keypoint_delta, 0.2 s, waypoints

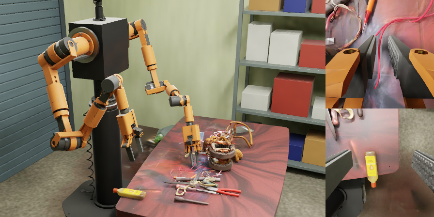R -107 713 1381, 23 97 -10, -39 0 -92, 73. L 163 907 1683, 12 87 -47, -88 31 36, 17. Camera 939, 0 34 94, 100 0 0

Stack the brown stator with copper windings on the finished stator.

L500500500505499498494503502
